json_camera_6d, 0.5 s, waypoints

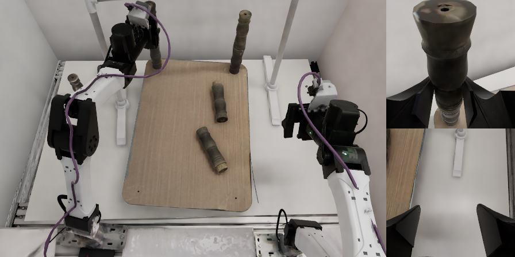R 305 -23 830, -8 -49 87, 100 -7 6, 80. L -139 -339 969, 33 -81 49, 94 29 -15, 36. Camera 961, 1 -50 -87
{"right": {"position": [0.305, -0.023, 0.830], "rotation": [-0.030, -0.870, -0.492, 0.996, -0.068, 0.059], "gripper": 0.080}, "left": {"position": [-0.139, -0.339, 0.969], "rotation": [0.018, -0.514, -0.857, 0.944, 0.291, -0.154], "gripper": 0.036}}

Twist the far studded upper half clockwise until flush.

{"right": {"position": [0.305, -0.023, 0.830], "rotation": [-0.030, -0.870, -0.492, 0.996, -0.068, 0.059], "gripper": 0.080}, "left": {"position": [-0.139, -0.339, 0.970], "rotation": [0.010, -0.516, -0.857, 0.863, 0.438, -0.253], "gripper": 0.029}}
